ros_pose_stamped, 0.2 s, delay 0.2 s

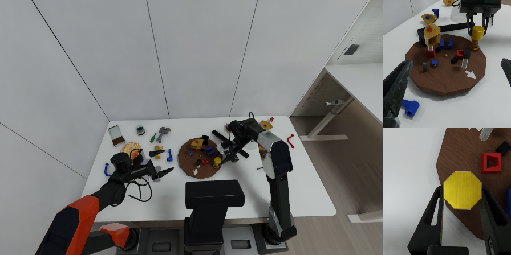R 292 -104 86, -29 66 -69, 90 43 3, 33. L 257 133 186, 44 -88 -18, -89 -45 1, 91. Camera -75 21 831, 62 0 -79, -3 -100 -2
right_pose: {position: {x: 0.2915, y: -0.1041, z: 0.0863}, orientation: {x: -0.485, y: -0.782, z: -0.219, w: 0.324}}
right_gripper: {position: 0.0328}
left_pose: {position: {x: 0.2570, y: 0.1334, z: 0.1863}, orientation: {x: 0.656, y: -0.401, z: 0.542, w: 0.338}}
left_gripper: {position: 0.0909}

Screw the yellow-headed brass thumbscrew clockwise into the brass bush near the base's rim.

right_pose: {position: {x: 0.2903, y: -0.1034, z: 0.0818}, orientation: {x: -0.483, y: -0.785, z: -0.214, w: 0.323}}
right_gripper: {position: 0.0000}
left_gripper: {position: 0.0916}
